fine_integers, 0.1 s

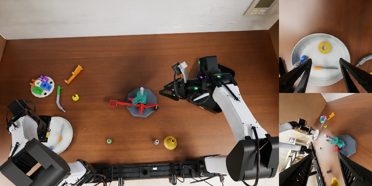R 305 -85 225, 11 88 -45, 59 -43 -69, 63. L 193 460 61, 1 22 -98, 100 -4 0, 68. Camera 30 31 903, 37 -2 -93, -5 -100 0
30491,-8516,22546,-19968,-5816,-5072,6285,19308,46002,6136,-21518,-20634,-2387,6757

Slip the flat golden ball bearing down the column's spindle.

30426,-8452,22797,-19585,-5500,-4891,6358,18980,46758,6573,-21086,-20618,-2618,6822
